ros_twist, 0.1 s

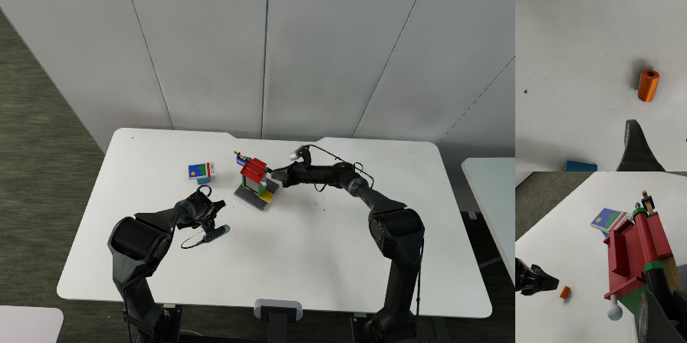R 449 -13 181, 24 85 -46, 74 -47 -48, 14. L 322 229 75, 23 13 -96, -54 84 -1, 37. Camera -80 48 1042, 53 0 -85, 4 -100 3

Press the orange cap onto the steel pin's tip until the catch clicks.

right_twist: {linear: {x: 0.000, y: 0.000, z: 0.000}, angular: {x: 0.00, y: 0.00, z: 0.00}}
right_gripper: {position: 0.000}
left_twist: {linear: {x: 0.000, y: 0.000, z: 0.000}, angular: {x: 0.00, y: 0.00, z: 0.00}}
left_gripper: {position: 0.038}
